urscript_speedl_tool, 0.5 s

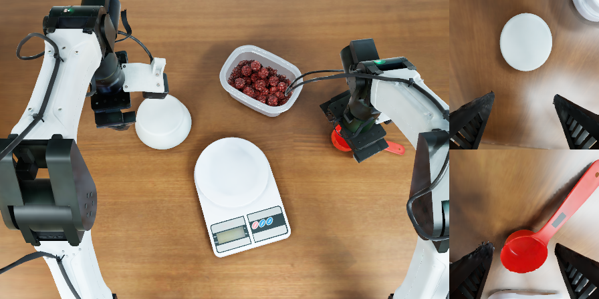R 235 875 344, 0 100 -2, 47 -1 -88, 83. L -208 784 376, -1 100 0, 18 0 -98, 94. Camera 897, -1 94 34, 100 1 0

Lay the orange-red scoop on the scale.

speedl(in_tool([-0.003, -0.002, -0.007, -0.01, 0.00, 0.00]), a=5) # right
rq_move(112) # right
speedl(in_tool([0.000, 0.000, 0.000, 0.00, 0.00, 0.00]), a=5) # left
rq_move(0) # left
